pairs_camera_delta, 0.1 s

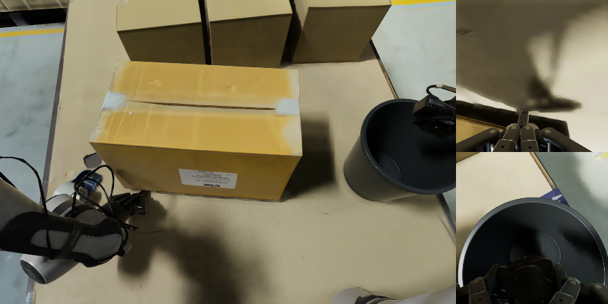R 468 -62 644, 9 17 98, 93 35 -14, 71. L -261 128 871, 38 -33 87, -92 -17 34, 0. Camera 864, 0 -41 -91

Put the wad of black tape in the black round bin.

R: position x=-1 y=+19 z=+26 rotation rx=-3.4 ry=-2.5 rz=-4.2 grip=-39 | L: position x=+0 y=+2 z=-1 rotation rx=-5.4 ry=-0.5 rz=+0.2 grip=-1
